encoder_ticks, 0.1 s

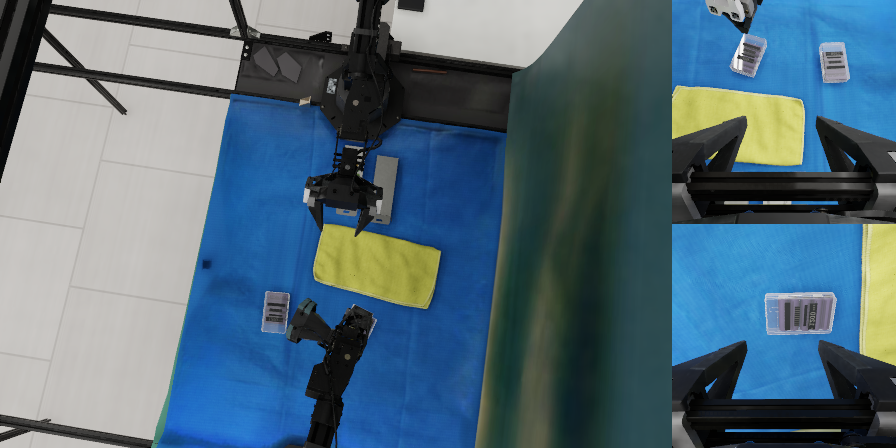R joints -8 2 24 1 60 -81, 52 -124 114, 1 5 -100, 30 95 5, 66. L joints 1 -25 40 -4 28 2, -1 99 223, -1 -73 -68, -100 0 2, 65. Camera 25 -94 1302, -3 18 -98, 99 16 0
1953,2072,2322,2057,2736,1123,66,2060,1761,2500,2007,2368,2075,65

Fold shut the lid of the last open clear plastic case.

1944,2013,2338,2057,2782,1115,67,2060,1761,2500,2007,2368,2075,67
